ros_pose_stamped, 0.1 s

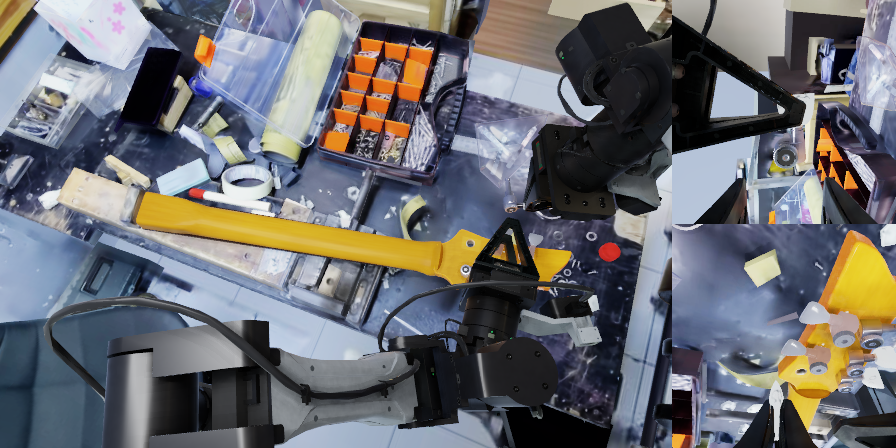R 329 -99 173, -6 22 -97, -99 -17 2, 5. L 277 -70 177, 99 -12 -10, -10 -1 -99, 37. Camera 70 40 721, 32 16 -93, 20 -97 -10
right_pose: {position: {x: 0.3291, y: -0.0985, z: 0.1729}, orientation: {x: -0.758, y: 0.642, z: 0.095, w: 0.064}}
right_gripper: {position: 0.0049}
left_pose: {position: {x: 0.2771, y: -0.0697, z: 0.1766}, orientation: {x: -0.498, y: 0.549, z: -0.507, w: 0.439}}
left_gripper: {position: 0.0373}

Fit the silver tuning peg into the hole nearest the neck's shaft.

right_pose: {position: {x: 0.3287, y: -0.0987, z: 0.1728}, orientation: {x: -0.758, y: 0.642, z: 0.095, w: 0.064}}
right_gripper: {position: 0.0000}
left_pose: {position: {x: 0.2802, y: -0.0748, z: 0.1720}, orientation: {x: -0.497, y: 0.551, z: -0.506, w: 0.440}}
left_gripper: {position: 0.0384}
